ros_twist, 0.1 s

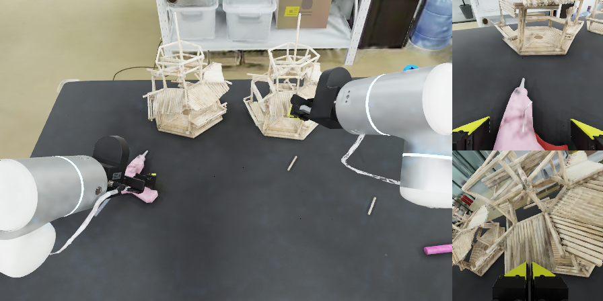R 722 -97 112, 63 46 -63, 6 -84 -54, 3. L 627 265 17, 66 -25 -71, -34 -94 1, 84. Camera 94 41 690, 67 2 -74, 0 -100 -2

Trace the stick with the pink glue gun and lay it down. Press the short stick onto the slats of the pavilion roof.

right_twist: {linear: {x: -0.003, y: 0.002, z: 0.005}, angular: {x: 0.00, y: 0.12, z: 0.08}}
right_gripper: {position: 0.000}
left_twist: {linear: {x: 0.000, y: 0.000, z: 0.000}, angular: {x: 0.00, y: 0.00, z: 0.00}}
left_gripper: {position: 0.085}
